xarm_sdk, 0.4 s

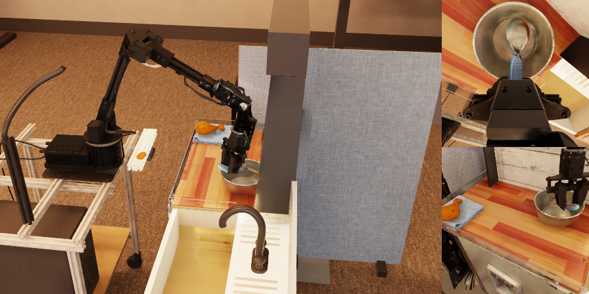R 334 -75 75, -18 -14 -97, 59 -81 1, 22. Camera 433 -1088 761, -10 84 -53, 99 12 0
arm.set_servo_cartesian([333.5, -75.3, 75.1, 179.6, 13.0, 35.8])
arm.set_gripper_position(360)

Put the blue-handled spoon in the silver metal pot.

arm.set_servo_cartesian([332.2, -75.0, 57.9, 179.9, 13.2, 35.9])
arm.set_gripper_position(534)
